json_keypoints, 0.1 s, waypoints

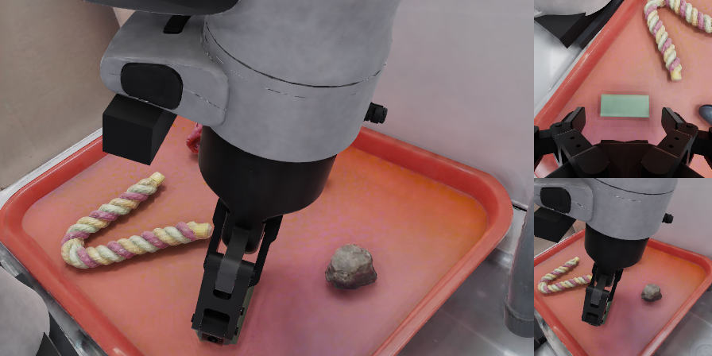R 181 -110 45, -25 32 -91, 79 62 1, 85. Camera 72 -393 362, 38 68 -62, 76 -61 -21
{"arm": {"points": [210.8, -148.9, 154.5, 140.0, -142.4, 44.5, 222.7, -77.9, 45.1]}}

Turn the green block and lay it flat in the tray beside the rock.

{"arm": {"points": [212.1, -149.2, 150.3, 140.6, -141.6, 40.8, 224.3, -78.2, 41.0]}}
